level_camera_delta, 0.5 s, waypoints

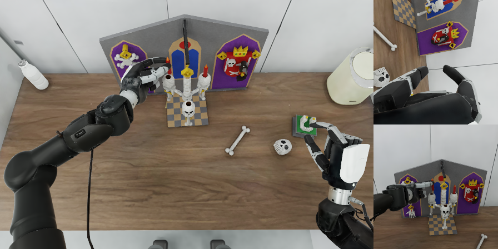R 319 600 249, -42 37 83, 10 -89 45, 25, tips -9 132 178, -6 178 172, -12 129 110, -34 125 105, -51 127 109. L -53 568 439, 90 -24 37, -30 29 91, 9, tips 50 142 167, 46 172 161, 41 131 105, 62 128 97, 78 128 96. Camera 849, 0 91 41, 100 0 0

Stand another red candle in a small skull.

R500500500500500500507t500500500m500500500 L499510499502500501491t500499500i500500500
